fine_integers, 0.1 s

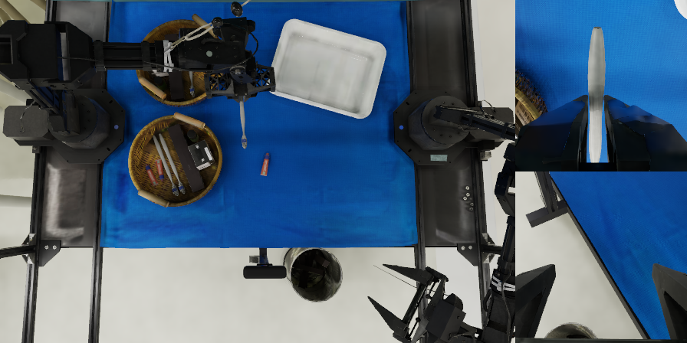R -378 -251 204, 41 73 -54, 87 -49 0, 69. L 48 47 137, 1 -1 -100, 11 -99 1, 9. Camera -235 11 958, 12 -1 -99, 0 -100 1
-37810,-25100,20376,-20685,-12165,-11358,6884,4797,4672,13727,31240,1657,88,947

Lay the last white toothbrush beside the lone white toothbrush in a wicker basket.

-37821,-25115,20375,-20676,-12164,-11367,6968,8019,7498,12936,31405,1913,-44,0
